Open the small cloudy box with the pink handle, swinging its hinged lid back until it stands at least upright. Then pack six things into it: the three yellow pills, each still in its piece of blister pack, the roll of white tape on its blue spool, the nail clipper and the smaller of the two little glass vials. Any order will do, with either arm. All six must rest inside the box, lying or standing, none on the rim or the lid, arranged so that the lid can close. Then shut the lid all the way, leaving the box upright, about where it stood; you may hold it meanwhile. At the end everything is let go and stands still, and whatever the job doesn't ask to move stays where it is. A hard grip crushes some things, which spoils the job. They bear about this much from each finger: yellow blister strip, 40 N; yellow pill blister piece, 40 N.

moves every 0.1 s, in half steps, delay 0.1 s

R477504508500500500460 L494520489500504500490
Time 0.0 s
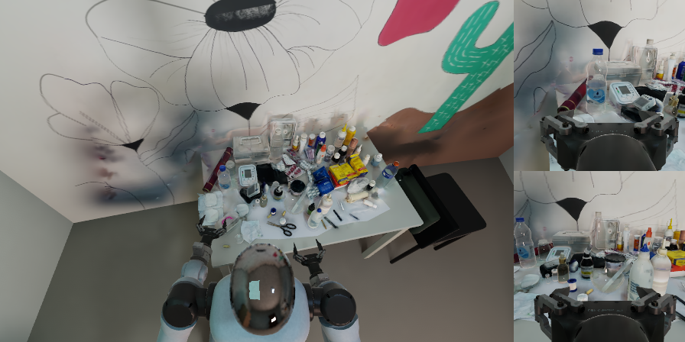C558 R560814351484527595599501516102e583760198 L456814380517528594598496483102e424785219

R456508515500500500460 L487538480500506500490
R437510522496492499460e527538528 L477556469497518505492
R433512525489484496460e549542539 L476556465495530505500e416456506
R428506528487476492460 L471554468493536507500e406456517
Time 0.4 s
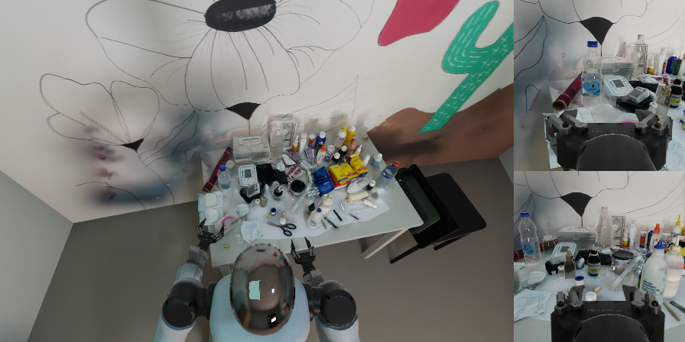C558 R551817354482531593598500519057e585765201 L455821376527528592596496473092e418781218

R428502528487474492460 L473550470495536507500
R428500530485470492465 L472548474495536507500
R428500528482468491478 L474550476495536507500
R430498532484468490492 L477554481495536507500
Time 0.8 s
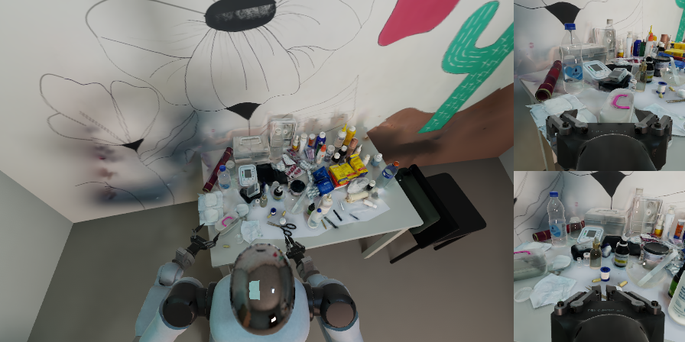C558 R538821358467545583593498537004e594776213 L451830370550532581585498448092e402774224

R430498530484468490500 L479560483495534507500
R432502531482470491500 L489564492497526507500
R430504532484472490500 L498566500497520505500
R463504520492480489500e672446709 L502542502496510501500
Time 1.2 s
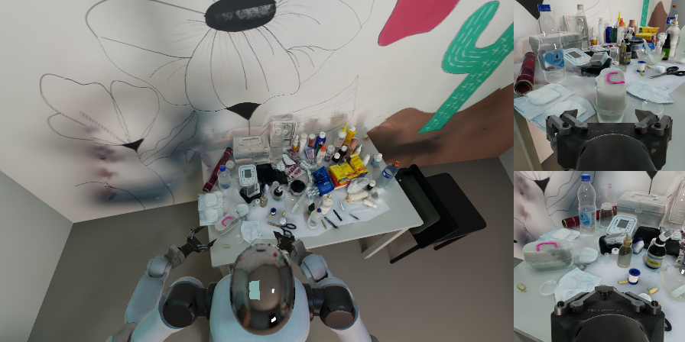C558 R525821362455556570584501554000e604788233 L449839367564536568573501432092e393773233

R471516511492482485500e618436688 L496516503
R466516514492484489500
R462508518495484493500
R478504514495490495500e521470590
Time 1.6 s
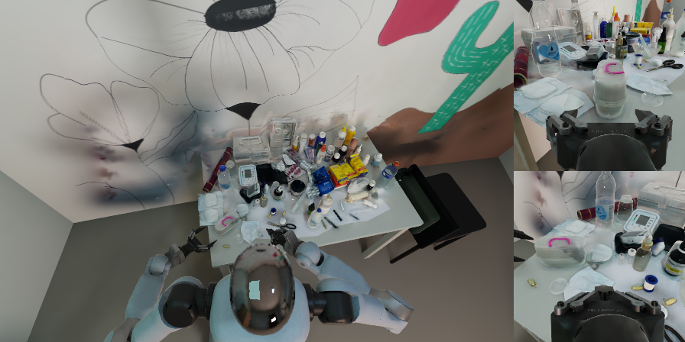C558 R515823366449563559576501565000e629779272 L449844368566537565570500428092e392775237

R486504512499496496500e510482561
R482504511500498498500
R479508505
R481504507500498500500
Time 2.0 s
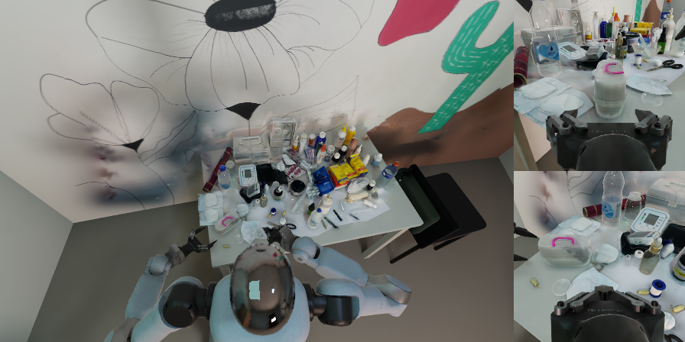C558 R512824368449565556574500567000e630777284 L449844368567537565570500428092e392775237

R485504505e502488538
R487504504500498498500e505482544
R489504506
R487504506500498500500
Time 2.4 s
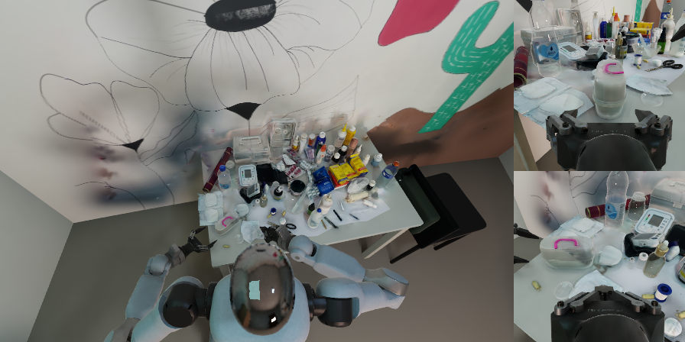C558 R509825369449566555573500568000e630776290 L449844368567537565570500428092e392775237

R490502504e499492520
Re503490518
hold
hold
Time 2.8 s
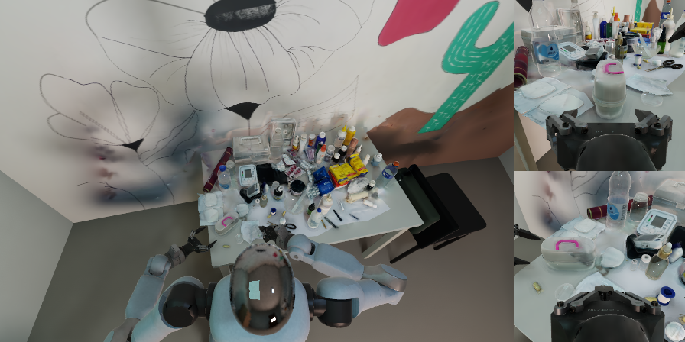C558 R507825369448566555573501569000e629776294 L449844368567537565570500428092e392775238

hold
R482508503 L518504511500502500500
R464516506 L538510522500506500500
R446522503500496502500e469520544 L548516535
R440524504502494502500e470512551 L549522541502502502500
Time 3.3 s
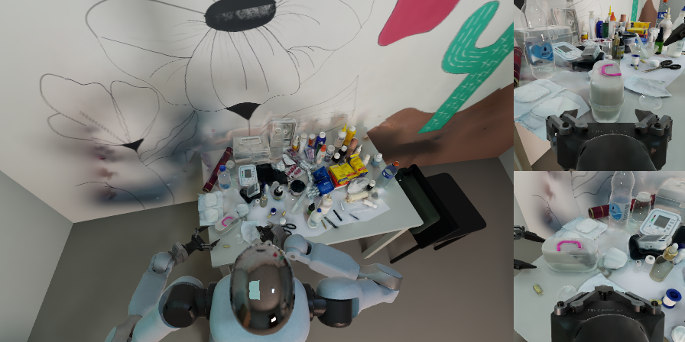C558 R502827370448566555573501569000e626779296 L454845370568537563568500427092e393778241

R440524504504492501500 L545520537
R438524502505492503500 L536518535
R438526502503492506500 L515512520500500500460
R441524501503492504500e469504548 L503506508500500500460
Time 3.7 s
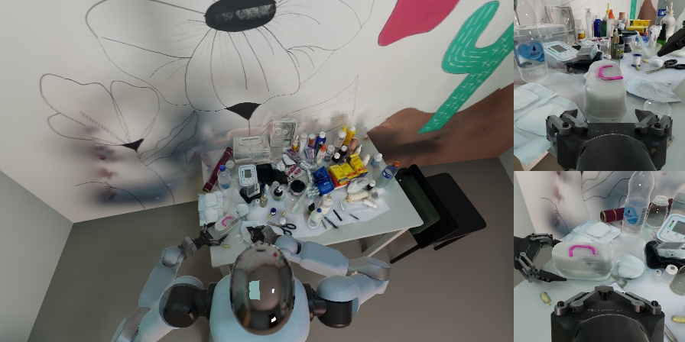C558 R492831371445563554570500572000e620782303 L462849377569537563567501426092e396785247

R464516502e483490547 L496504503500500500463
R471514507 L498500502500500500482
R471516509500498502500 L498500500500500500485
R469516507e480498530 L498500500500500500485
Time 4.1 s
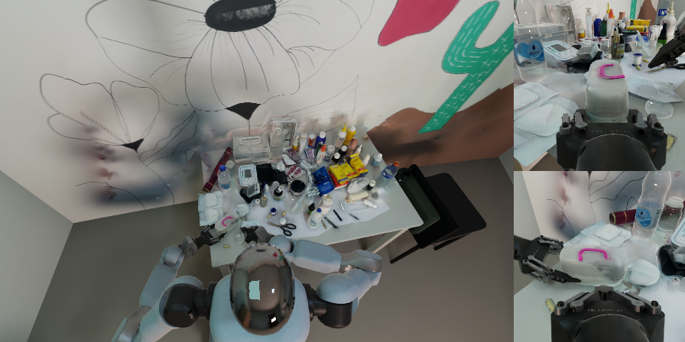C558 R484835371442562553568500574000e615783310 L463849377569537563567500426061e396785248

R477514508e485490533 L498500500500500500485
R485506505502498500500
R488506504
R488508504
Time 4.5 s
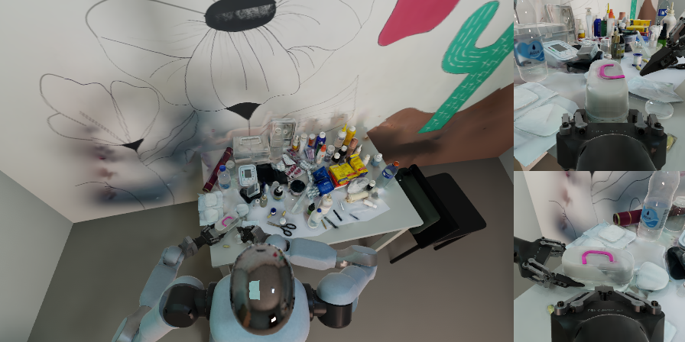C558 R479838373441561553567501574000e612782316 L463849377569537563567500426061e396785248

R487508504e490490526
R487506506e491486530
R489506508
R489506506
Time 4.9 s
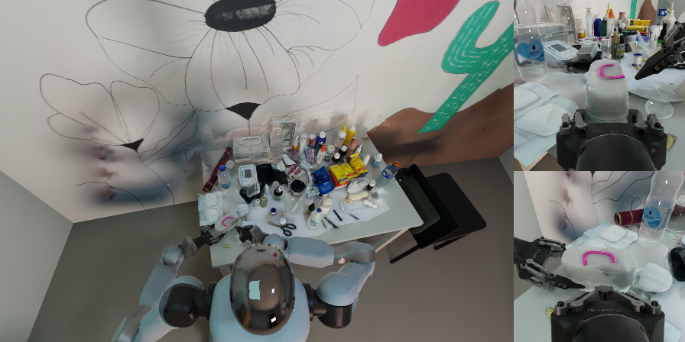C558 R477839374441561553567501575000e610781319 L463849377569537563567500426061e396785248

R494504501
Re499494508
Re499492508
hold
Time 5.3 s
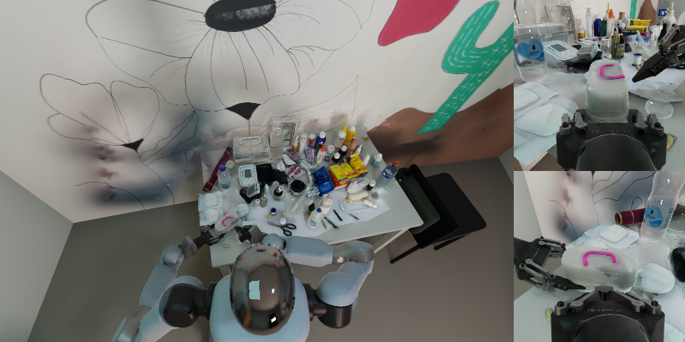C558 R476840374441561553567501575000e609781320 L463849377569537563567500426061e396785248

hold
hold
R495500505
R489500510
R488498512
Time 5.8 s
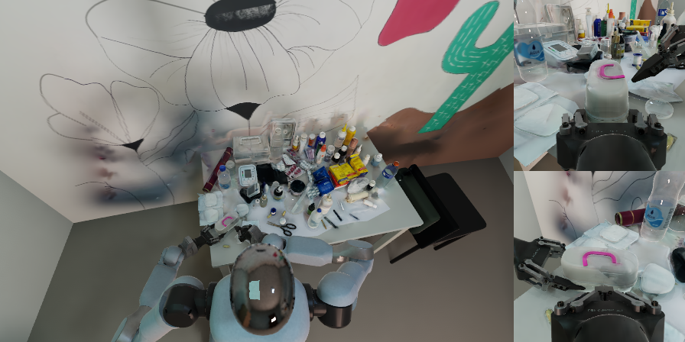C558 R476840375441561553567500575000e609780321 L463849377569537563567500426061e396785248

R491498509e493488521
R491500509e494486523
R490502512
R491502508
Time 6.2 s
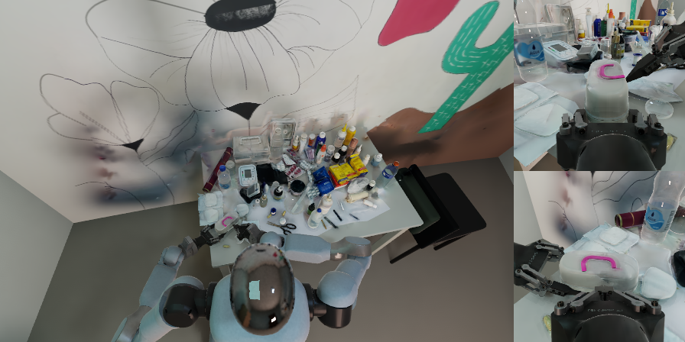C558 R474840376441561553567501575000e608779324 L463849377569537563567500426061e396785248

R500500500
R500500500
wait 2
R495500505
R491500508
R491492508498500498500
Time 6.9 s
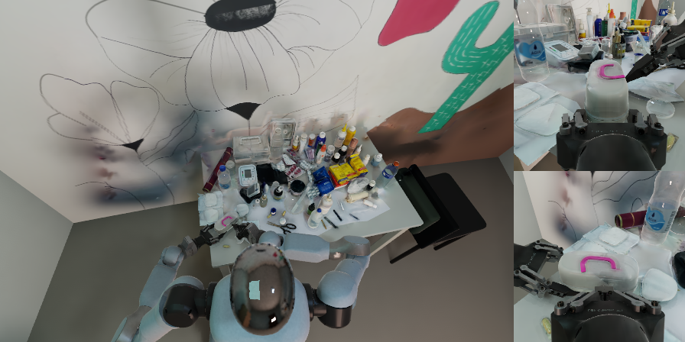C558 R473841377441561553567500575000e606779325 L462849378569537563568500426061e396785248

R493482507495500495500 L506500497
R488466512495500493500e482474541 L506500497
R481454519495500493500e476462554 L506500497
R474448528494498491500 L506500497
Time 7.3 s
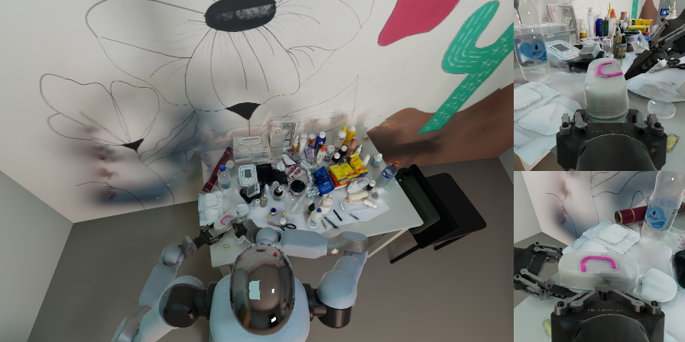C558 R472838378444567549567501574000e603777330 L462849378568537563568500427061e396785248

R469452533494498489500 L506500497
R462456541492500489500e447458563 L505500495
R462468543492500489500e444446566 L507500495
R480488526497500492500 L507500495
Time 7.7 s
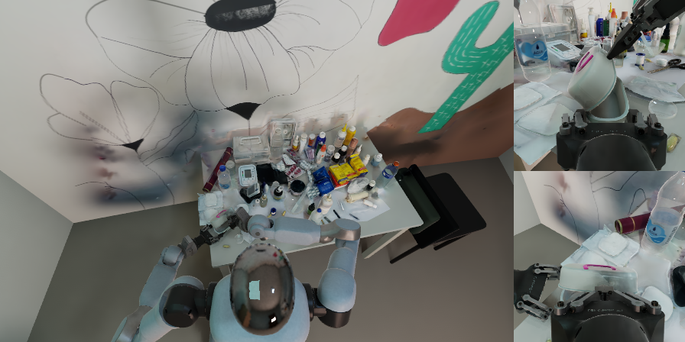C558 R466829384449574545567501574000e595770341 L461850378568537563568500427061e396785248

R485500521495500493500 L507500495
R483504519492500491500e464454540 L504500497
R483504521494500491500e463442545 L504500497
R489508518496498490500
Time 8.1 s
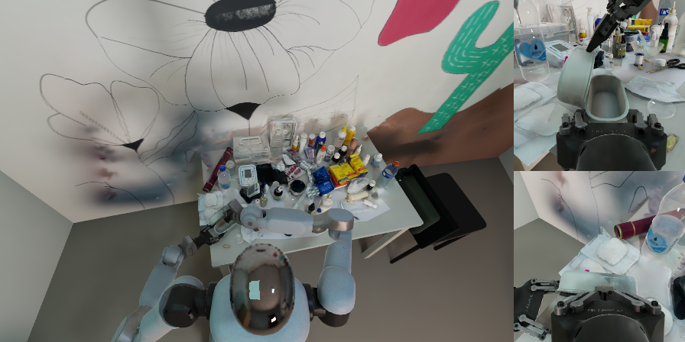C558 R462827389453577542567501574000e588763348 L462850378568537563568500426061e396785248

R490510514495500493500
R492510511495500495500e476458524
R493510509495500495500e478448528
R501508504
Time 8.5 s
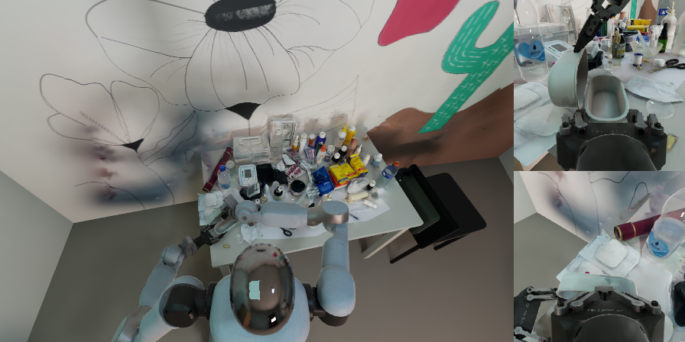C558 R459828392455580540567501574000e583756353 L462849378569537563567500426061e396785248

R499508504
R495510505497500496500e479458518 L496500503
R493510507495500495500e471444523 L496500503
R498508502499498494500 L496500503
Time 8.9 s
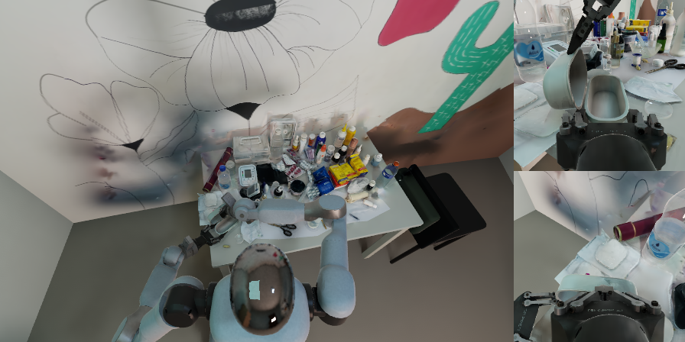C558 R458829394457582539567500574000e579749356 L463849377569537562567500426061e396785248

R502506500 L496500503
R502506498 L496500503
R504506497
R504506497
R504506497
R502504498
R502504498
R498484500
R491462506
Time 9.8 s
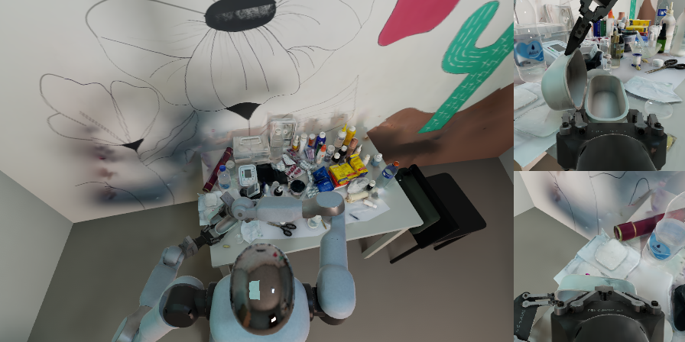C558 R457829394458582539567499574000e577745358 L463849377569537562567500426061e396785248

R491442483498490500521e498436512
R489428459500482500521e506416513
R503454443502476498518
R507484432499472496506
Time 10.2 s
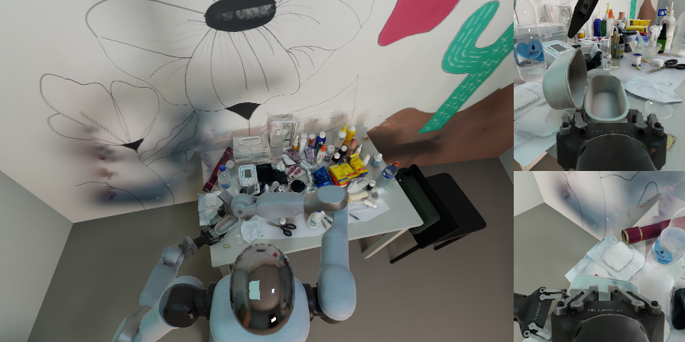C558 R457820388457584533561500580018e577734360 L463849377569537562567500426061e396785248

R515512431497470494500e511454502
R512518437499468496500e503446504
R517526445501466496500
R517532441497466494500
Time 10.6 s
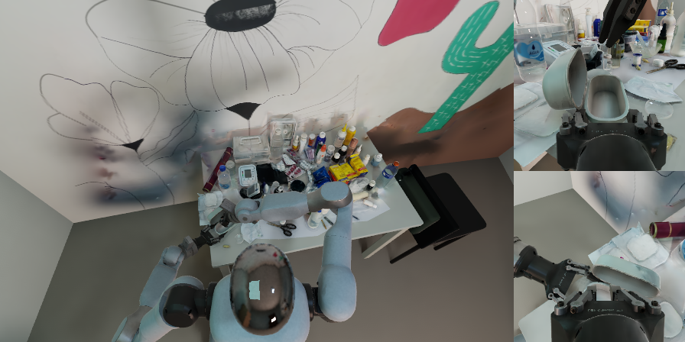C558 R460823374453586522541499591020e579726360 L463849377569537562567500426061e396785248

R517538445497468494500e486466502
R514540449499470496500e478462504
R514542451499472496500
R512544451497476496500
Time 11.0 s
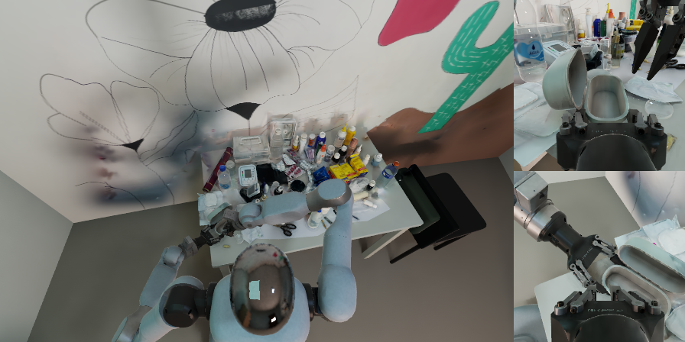C558 R463830364453588511522500597020e578722361 L463849377569537562567500426061e396785248

R505526471500486498500
R502526477500492500500e484500503
R498528478e486504502
R502530477500494500500
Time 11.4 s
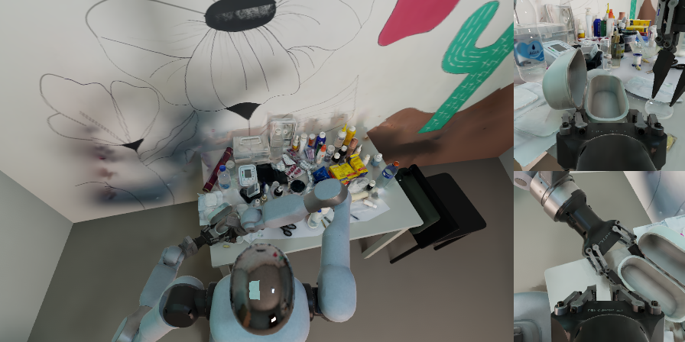C558 R466837357454589505511500599020e575722361 L463849377569537562567500426061e396785248

R499520482
R498516488
R495516493
R493514495
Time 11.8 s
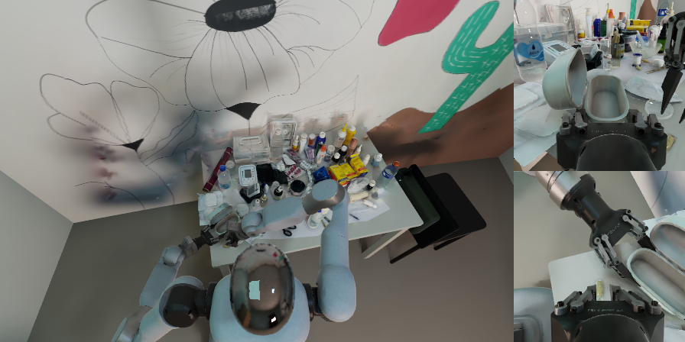C558 R467843354454589504509500600020e574724361 L463849377569537562567500426061e396785248

R493512497
R494510499
R494510499
R493510497
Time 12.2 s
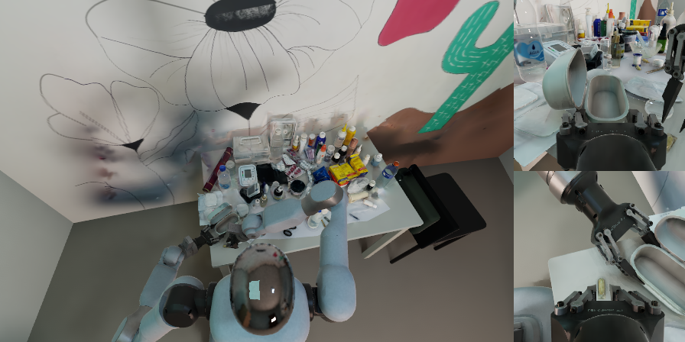C558 R467847353455589503509501600020e573726361 L463849377569537562567500426061e396785248

R494506499
R494500499e504512499
R492496501e506510499
R492494501
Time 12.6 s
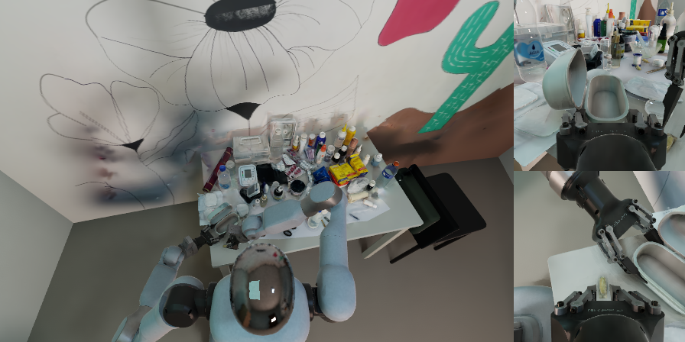C558 R467848353455589503508500600020e573728361 L463849377569537562567500426061e396785248

R492494503
R492494503
R494496503
R496498503
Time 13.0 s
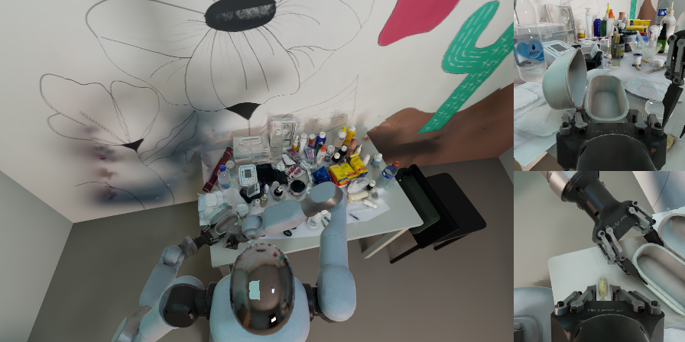C558 R467848353454589503508500600020e573728361 L463849377569537562567500426061e396785248

hold
hold
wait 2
R500506500500498500500
R500512498500494500500
